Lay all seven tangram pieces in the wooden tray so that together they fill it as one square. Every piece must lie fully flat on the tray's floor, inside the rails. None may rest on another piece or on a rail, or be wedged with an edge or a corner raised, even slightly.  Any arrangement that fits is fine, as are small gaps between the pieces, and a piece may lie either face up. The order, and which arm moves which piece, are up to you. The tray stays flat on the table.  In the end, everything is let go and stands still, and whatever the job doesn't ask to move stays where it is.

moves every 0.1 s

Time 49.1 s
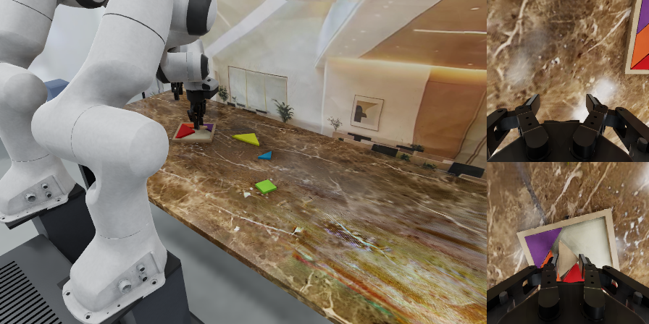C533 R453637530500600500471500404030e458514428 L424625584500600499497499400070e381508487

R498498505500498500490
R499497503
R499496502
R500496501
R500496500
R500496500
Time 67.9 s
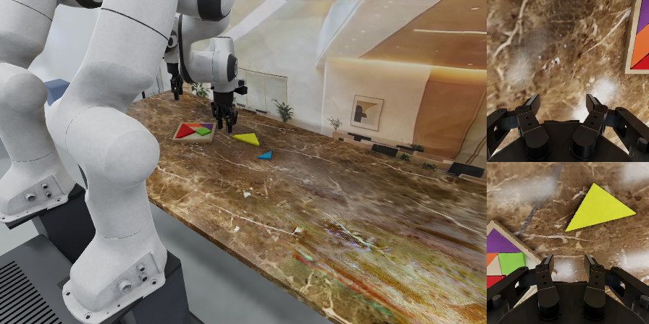C533 R483632511500600499567500425047e470504414 L424625584500600499497499400070e381508487

R522497481500501500500
R523498481
R524499480
R521499482
R522499482501501500500
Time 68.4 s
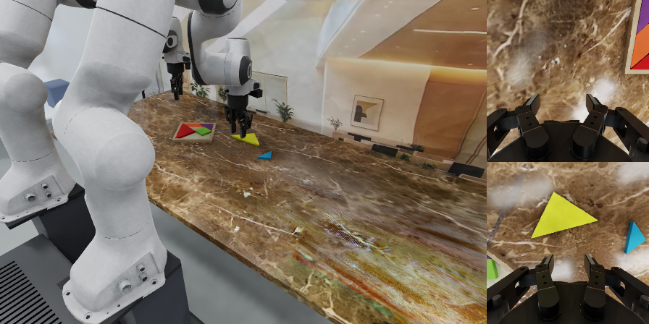C533 R495631501500600499565499424047e472501408 L424625584500600499497499400070e381508487

R521499482
R517500485
R519500485
R518501485500501501500
R524500480
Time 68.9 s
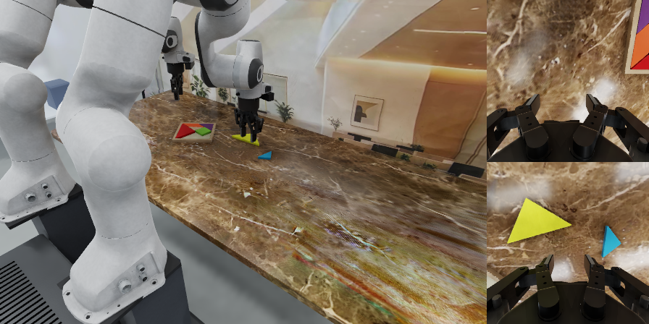C533 R506631493500600499564500423047e474499404 L424625584500600499497499400070e381508487

R526501480
R519501484500501500500
R516502486
R509501492
R509501492501501500500
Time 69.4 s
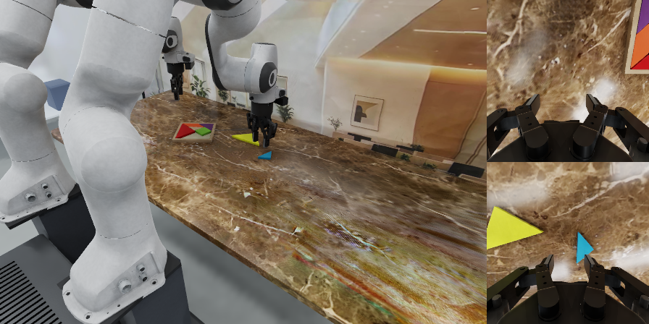C533 R515632486500600499563499423047e477499401 L424625584500600499497499400070e381508487

R508501493
R509501492
R508502493
R505502496
R505502495500501500500
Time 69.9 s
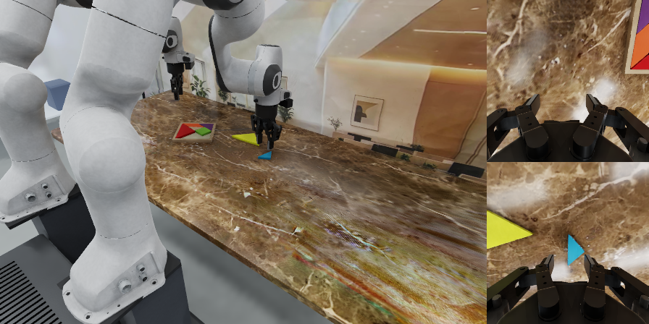C533 R519632483500600499562499422047e478498399 L424625584500600499497499400070e381508487

R505502496
R504502497
R504503497
R505503496
R504503497
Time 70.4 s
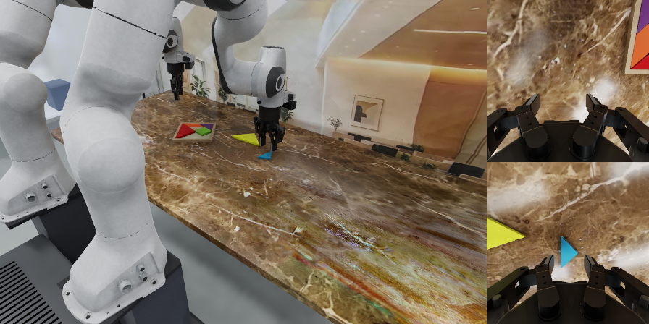C533 R522633481500600499562499421047e478499399 L424625584500600499497499400070e381508487

R501502499
hold
hold
hold
R500506500
R500510500
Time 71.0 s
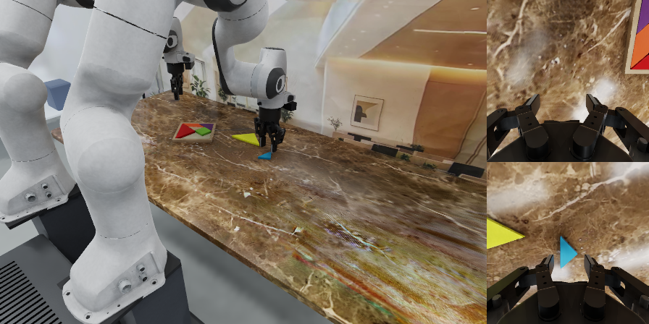C533 R522635481500600499562500422047e479499399 L424625584500600499497499400070e381508487

R500509500
R501507500
R501505500
R501508500
R501506501
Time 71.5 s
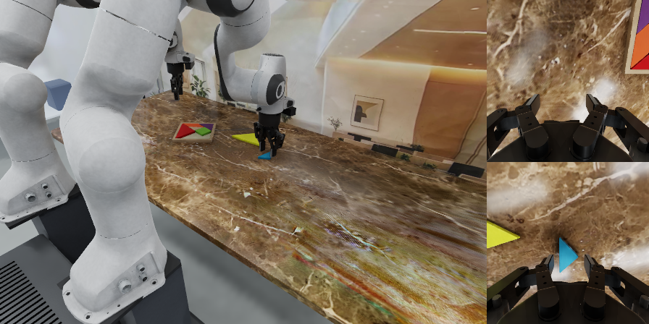C533 R521639481500600499562500422047e481501401 L424625584500600499497499400070e381508487

R501505501
R501505500
R500505500
R501504500
R501502500500501500500
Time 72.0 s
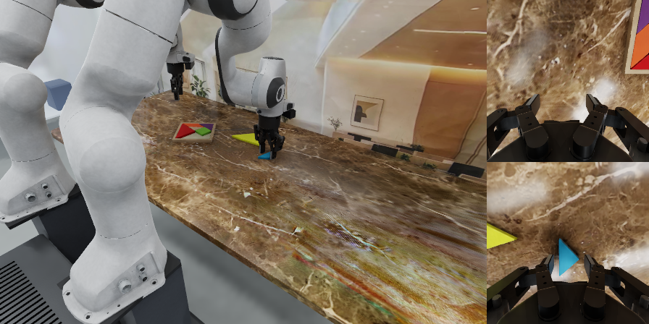C533 R522641481500600500562500422047e482502401 L424625584500600499497499400070e381508487

R501501500500501500460
R501501500500500500460
R501500501500500500460
R501500501500500500466
R500501500500500500470
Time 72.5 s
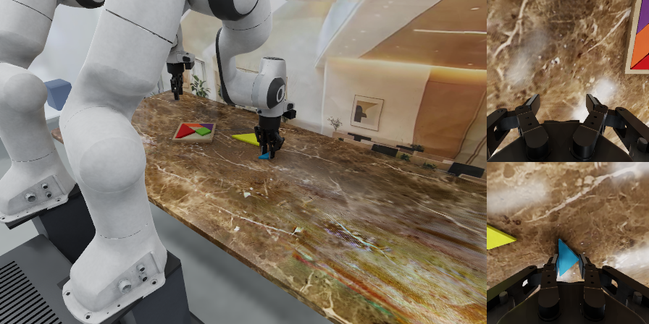C533 R522641481500600500562500421030e481502401 L424625584500600499497499400070e381508487

R500500500500500500470
R500493500500500500470
R500485500
R494481503500504500490
R487482506500508500490
R480489511500513500490
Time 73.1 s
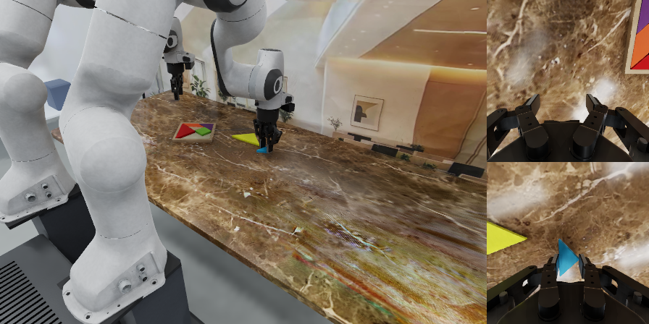C533 R519635483500600500555500416030e478499401 L424625584500600499497499400070e381508487

R478491513500517500490
R477492515500518500490
R475493516500518500490
R473495517500518500490
R473495517500518500490
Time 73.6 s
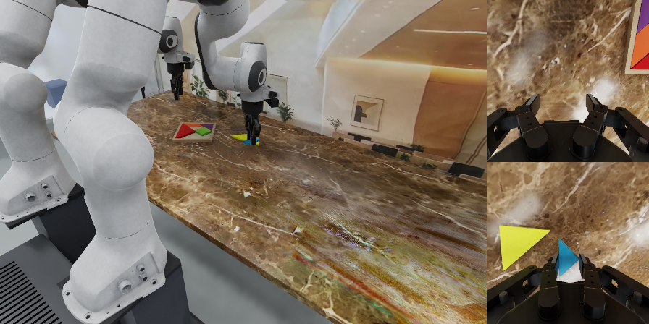C533 R506632491500600500524500403030e472498404 L424625584500600499497499400070e381508487

R474496517500518500490
R475496516499518500490
R475498516499518500490
R476498517500518500490
R477500516500518500490
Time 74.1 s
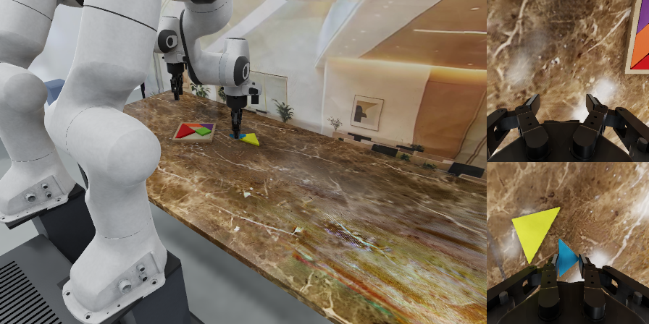C533 R492631500500600500491500400030e466498409 L424625584500600499497499400070e381508487

R479501515500518500490
R480501514500518500490
R480500514500518500490
R480500513500518500490
R480501514500518500490
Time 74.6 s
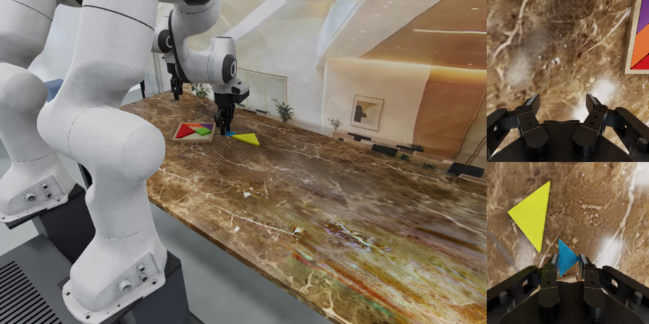C533 R481631507500600500458500409030e461500413 L424625584500600499497499400070e381508487

R482502512500518500490
R484502511500518500490
R485501511500518500490
R485501511500518500490
R486502511499518500490
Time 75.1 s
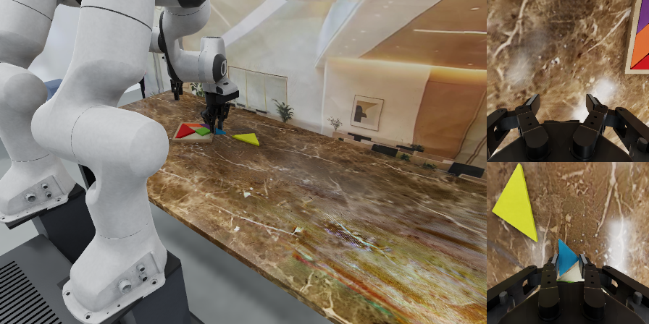C533 R473632513500600500431500428030e457501418 L424625584500600499497499400070e381508487

R487503510499518500490
R488502509500518500490
R488502508500518500490
R489502507500518500490
R490503507500518500490
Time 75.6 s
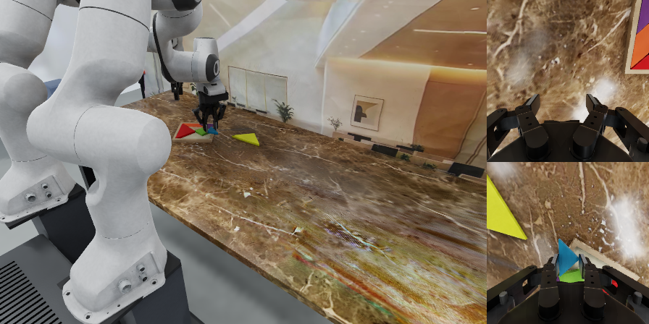C533 R467634517500600500411500455030e453503421 L424625584500600499497499400070e381508487

R491503507500518500490
R492502506500517500490
R496501504500511500490
R497502502500511500490
R496502503500516500490
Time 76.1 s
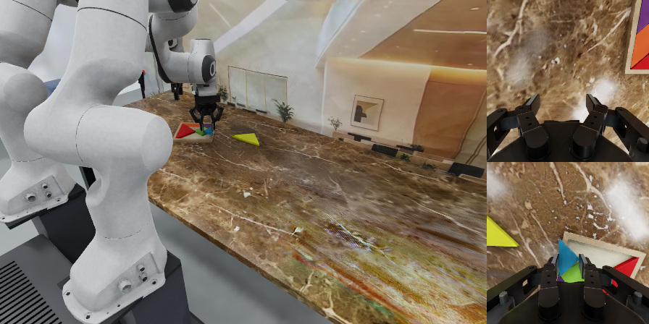C533 R464635519500600500402500481030e450505423 L424625584500600499497499400070e381508487

R496501503500510500490
R496501503500510500490
R498502502500516501490
R498502502500513500490
R495502503500507500490
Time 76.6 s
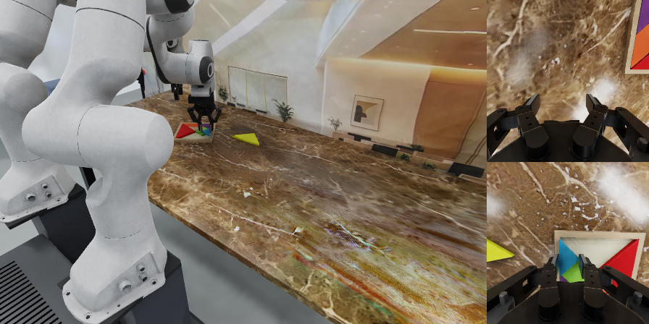C533 R462636520500600500400500502030e448506424 L424625584500600499497499400070e381508487

R498501502500503500490
hold
hold
hold
hold
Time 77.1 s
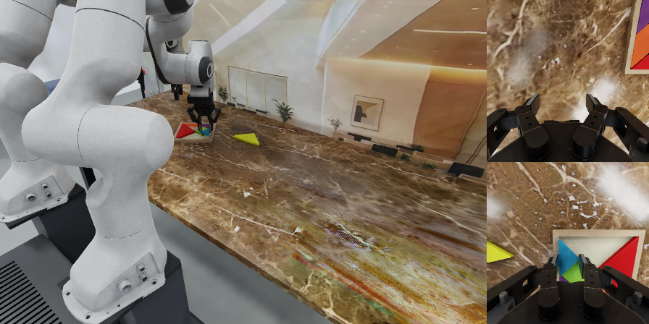C533 R462636521500600500400500504030e448506425 L424625584500600499497499400070e381508487

hold
R500501500
R500504500
R500506500
R500507501
R501505502
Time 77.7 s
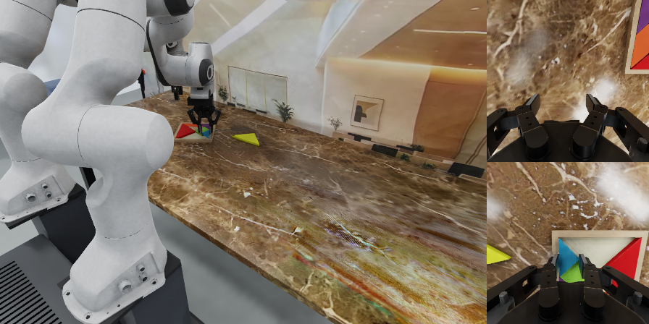C533 R461638520500600500400500504030e448507426 L424625584500600499497499400070e381508487

R501502503
R502501503
R501500503
hold
hold
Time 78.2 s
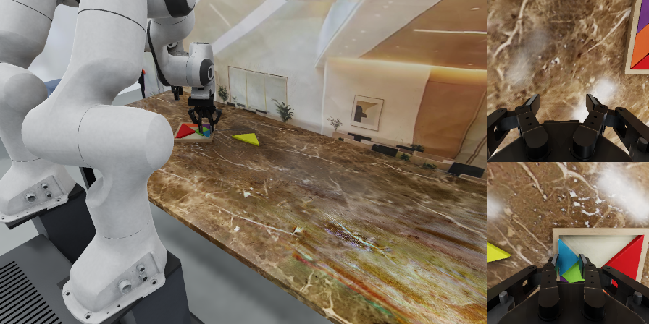C533 R462638521500600500400500504030e448508426 L424625584500600499497499400070e381508487

hold
hold
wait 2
R501500501501501500514
R501501500501501500512
R500501500500500500512
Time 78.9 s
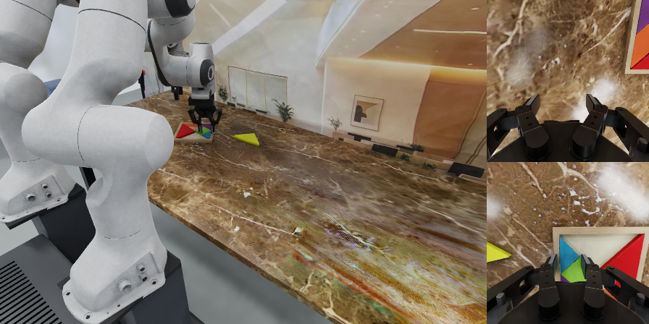C533 R462639522499600500400499504040e448508426 L424625584500600499497499400070e381508487

R500501499500500500505
R500495501
R501490500
R511486498500496500500
R522485496499492500500
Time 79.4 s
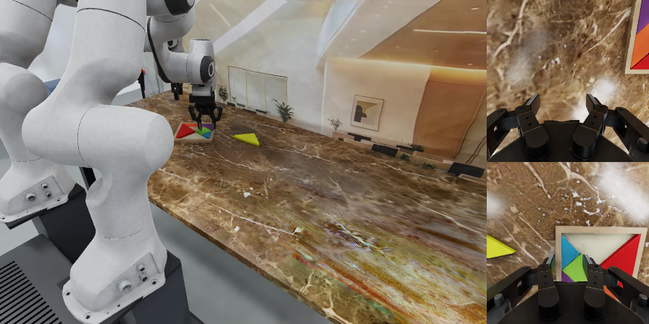C533 R464635522499600501400499500043e449507425 L424625584500600499497499400070e381508487

R534490496500488500540
R536493497500485500540
R523497498500490500536
R523499498499489500527
R526500499500484500518
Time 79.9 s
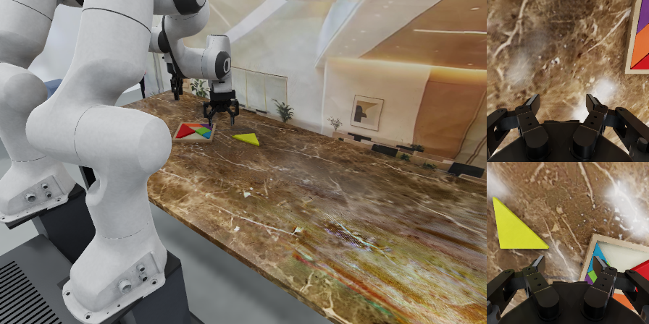C533 R479632520500600500403500477077e455506423 L424625584500600499497499400070e381508487

R535500498500483500510
R535500497500483500500
R526502499500482500500
R523503500500482500500
R523504499500483500500
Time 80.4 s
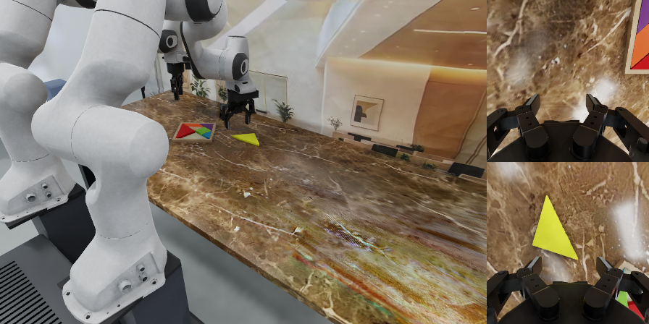C533 R495633519500600500415500447082e463509423 L424625584500600499497499400070e381508487

R521503498500484500500
R511502500500490501500
R508503500499491500500
R508503500499489500500
R510503499500489500500
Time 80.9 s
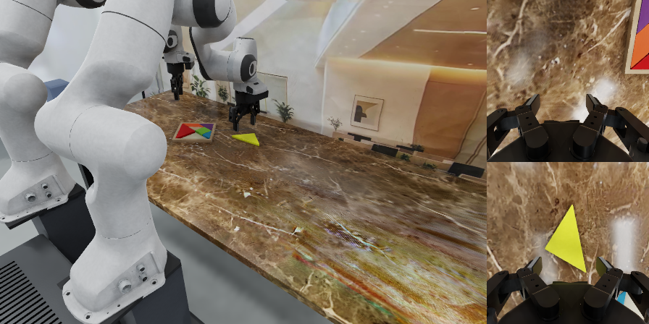C533 R501634519500600500428500430082e467511423 L424625584500600499497499400070e381508487

R509503499500489500500
R507503500500489500500
R505503501500489500500
R505502500500493500500
R505502499500495500500
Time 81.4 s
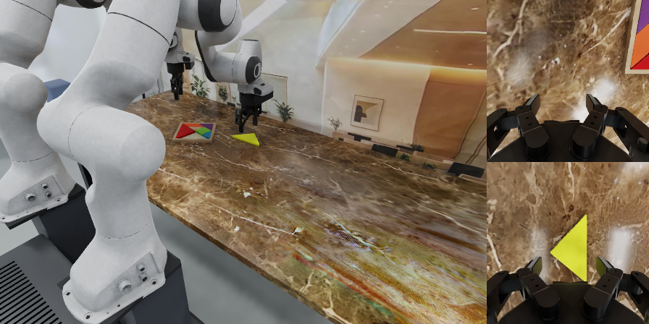C533 R505635518500600500441500419082e469512422 L424625584500600499497499400070e381508487

R503503500500495500500
R502503500
R502502500
hold
hold
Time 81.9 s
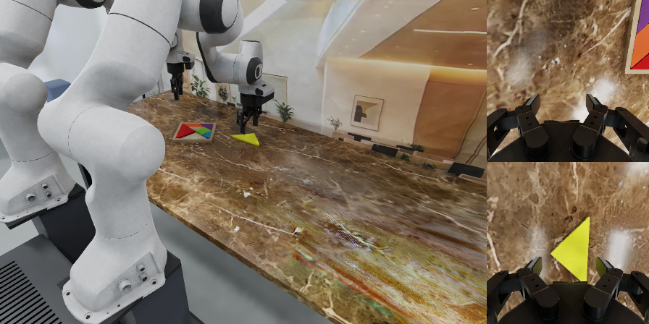C533 R506636518500600500444500417082e470513423 L424625584500600499497499400070e381508487

hold
hold
R501505499
R502509499
R501508499
R501506499
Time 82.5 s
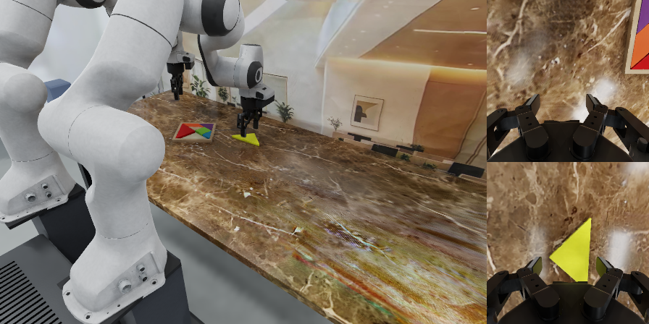C533 R506639518500600500444500417082e471514423 L424625584500600499497499400070e381508487

R500504500
R501507499
R501509500
R501508500
R500504501
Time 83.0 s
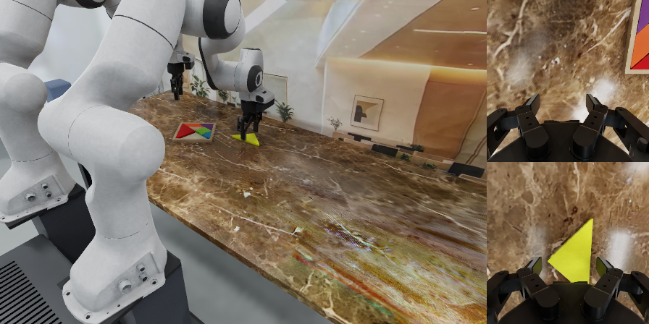C533 R506642518499600500444500417082e471516424 L424625584500600499497499400070e381508487

R500502500
R500501500500500500460
R501501500500500500460
R500501500500500500460
R500500500500500500460
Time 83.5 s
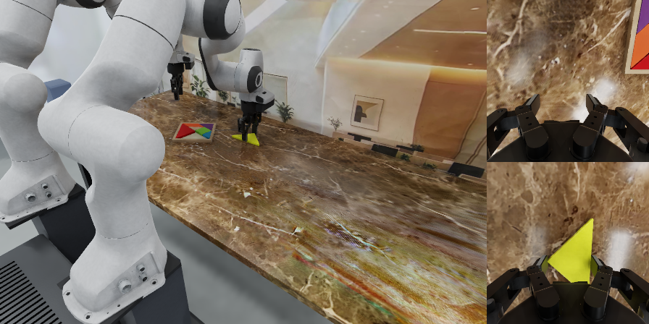C533 R506643518499600500444500417064e471516424 L424625584500600499497499400070e381508487

R500500500500500500460
R500500500500500500460
R500493500500500500460
R500485500
R490478500499498500490
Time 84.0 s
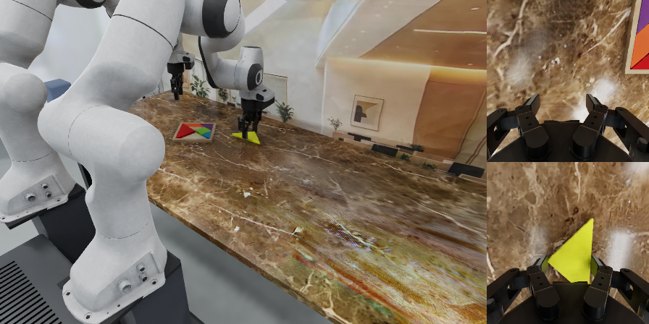C533 R506639518500600500444500417064e471515424 L424625584500600499497499400070e381508487

R478478500499496500490
R466485501499495500490
R465491500500494500490
R472494499499495500490
R472494500499494500490
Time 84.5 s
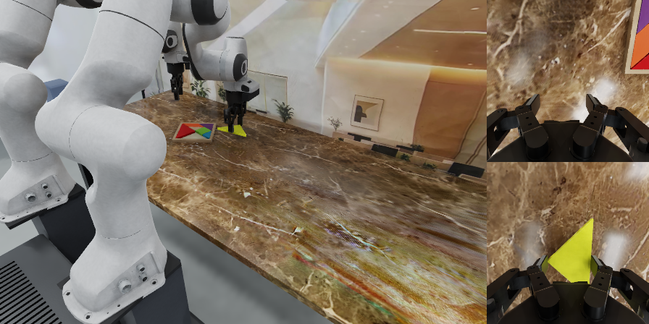C533 R491633519499600499453498412064e465509422 L424625584500600499497499400070e381508487

R469495500499493500490
R472496500500495500490
R473498499500495500490
R472499500499493500490
R477499501499495500490
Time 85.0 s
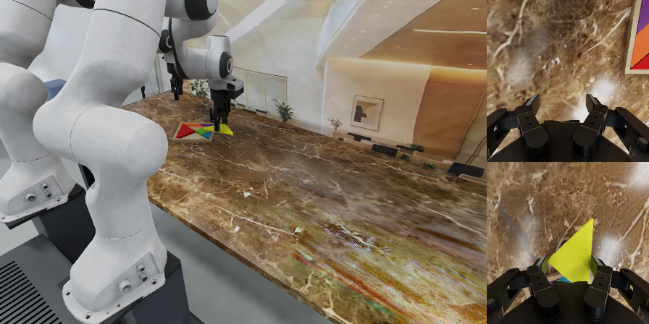C533 R476633519499600497463497407064e460507422 L424625584500600499497499400070e381508487

R476499501499495500490
R478499500499493500490
R470502500499491500490
R468502501499491500490
R475502500499492500490
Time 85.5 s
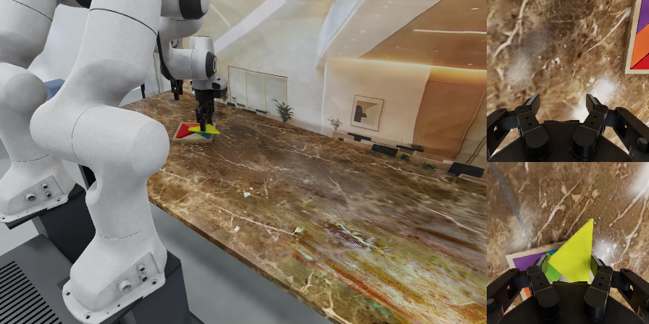C533 R462633520499600496476496403064e456506423 L424625584500600499497499400070e381508487

R480502500499492500490
R488502500500495500490
R489502500499495500490
R490503500499494500490
R488502501499495501490
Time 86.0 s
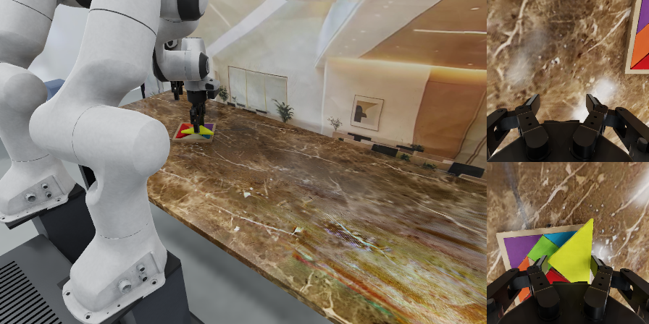C533 R454635520500600494487494401064e455507424 L424625584500600499497499400070e381508487

R490502502500495501490
R494502501500495500490
R494503500499495500490
R494502501499497500490
R496501501500498500490
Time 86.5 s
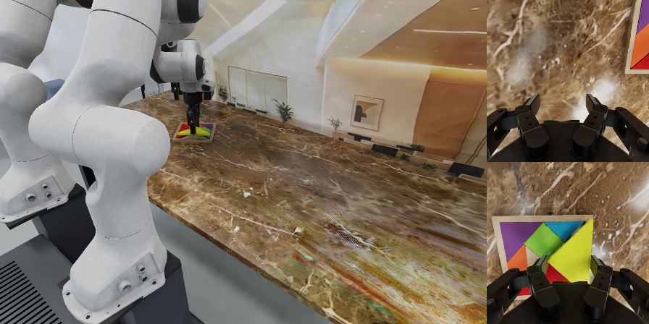C533 R451636520499600493495493400064e454508425 L424625584500600499497499400070e381508487

R496502501
R494504500500498500490
R495503500
hold
R501498501
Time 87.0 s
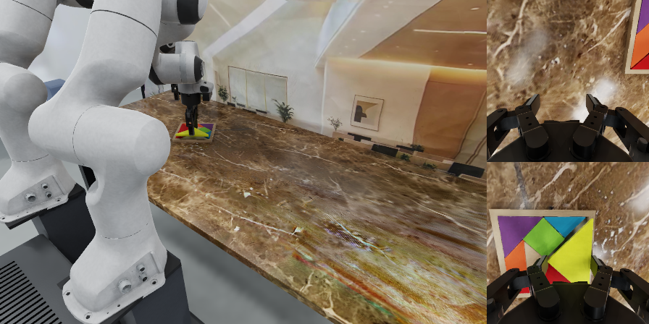C533 R449638520499600493497493400064e454509426 L424625584500600499497499400070e381508487

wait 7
R500502500
R500504500
R500506500
R500507501
R501505502
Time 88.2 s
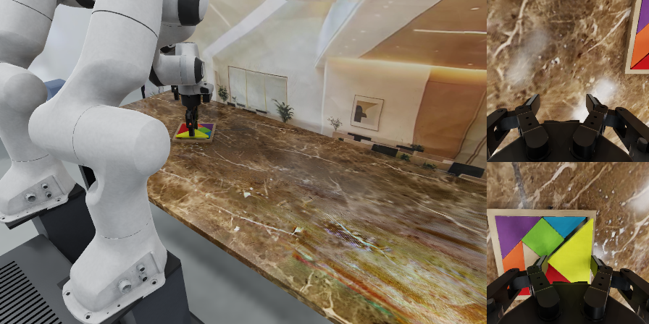C533 R449639520499600493497493400064e454509426 L424625584500600499497499400070e381508487

R501503503
R501501504
R500501504501500500490
R500502503502500500490
R500502502
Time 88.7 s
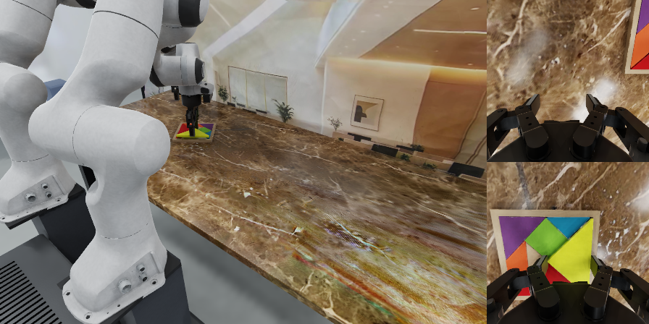C533 R449639521499600495497495400064e454510426 L424625584500600499497499400070e381508487

R500503500503500500490
R500502500503500500490
R500502500504500499490
hold
hold
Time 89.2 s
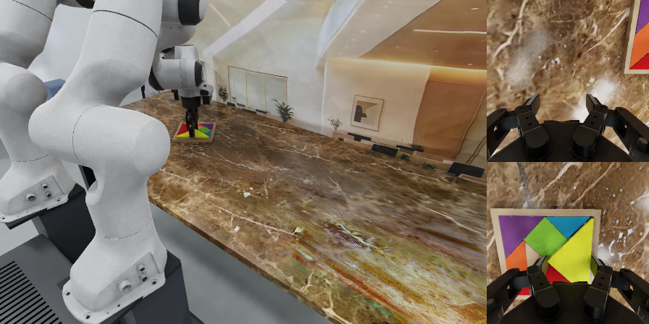C533 R449640521500600499497499400064e454509426 L424625584500600499497499400070e381508487

hold
hold
hold
hold
hold
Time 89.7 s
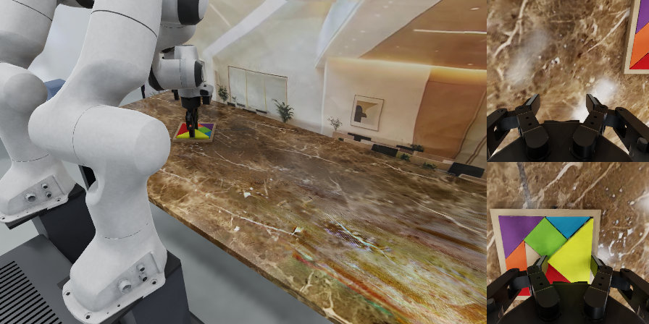C533 R449640521500600499497499400064e454509426 L424625584500600499497499400070e381508487

hold
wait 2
R500500500501500500514
R500500500501500500513
R500500500500500500513
R500500500500500500507
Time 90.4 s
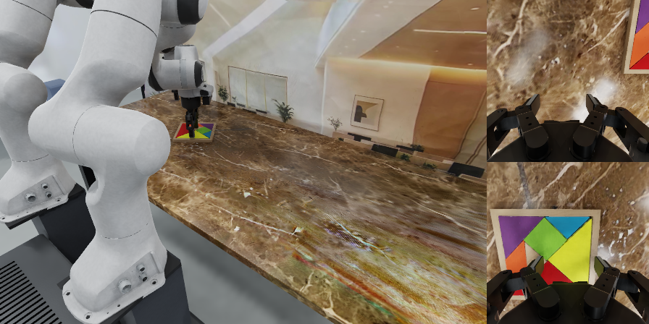C533 R449640521500600500497500400077e454509426 L424625584500600499497499400070e381508487

R500496500
R500493500
R494483503
R487476505
R480475508
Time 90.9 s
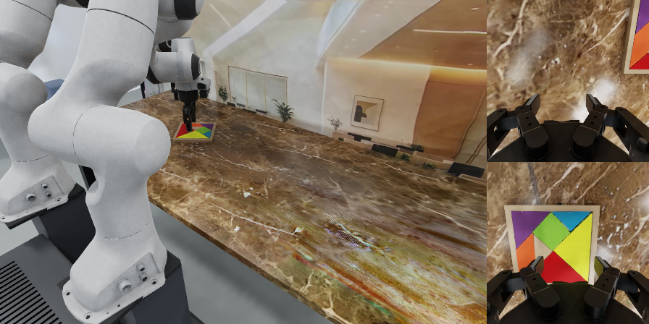C533 R446633523500600500497500400077e452506424 L424625584500600499497499400070e381508487

R480479509
R481486509
R483488509
R484490508
R486492507
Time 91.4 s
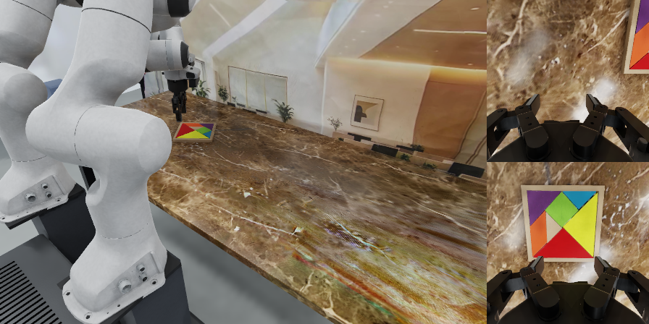C533 R437625527500600500497500400077e448505424 L424625584500600499497499400070e381508487

R491495505
R493498504
R493499504
R492500504
R494500503
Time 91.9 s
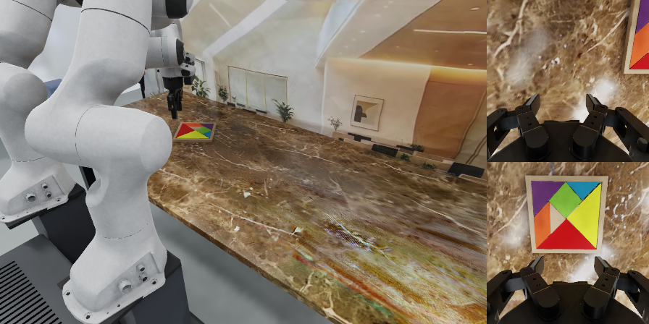C533 R433624529500600500497500400077e447506425 L424625584500600499497499400070e381508487

R496501503
R496503503
R494505504
R496504503
R500501502
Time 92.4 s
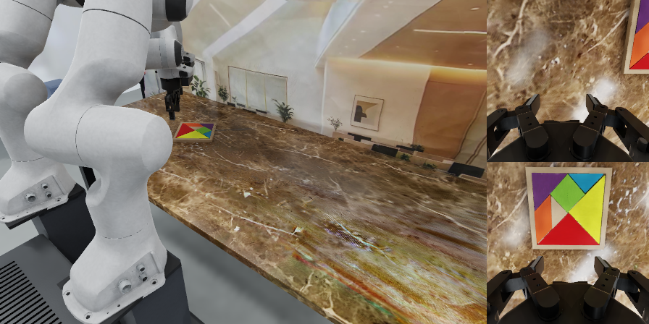C533 R430626530500600500497500400077e446507426 L424625584500600499497499400070e381508487

R502499500
hold
hold
hold
hold
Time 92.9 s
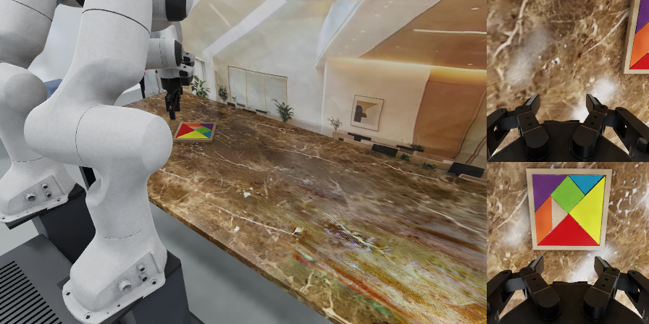C533 R431625530500600500497500400077e446507426 L424625584500600499497499400070e381508487

hold
hold
hold
hold
hold
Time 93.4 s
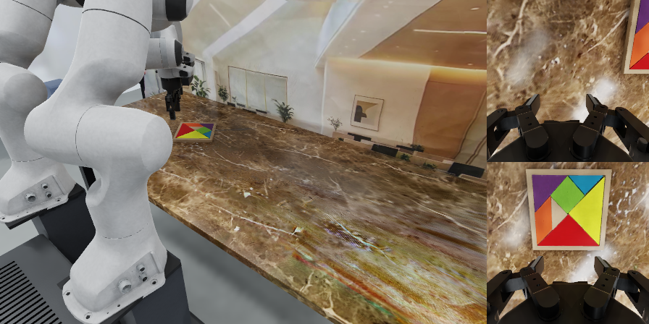C533 R431625530500600500497500400077e446507426 L424625584500600499497499400070e381508487

hold
hold
hold
hold
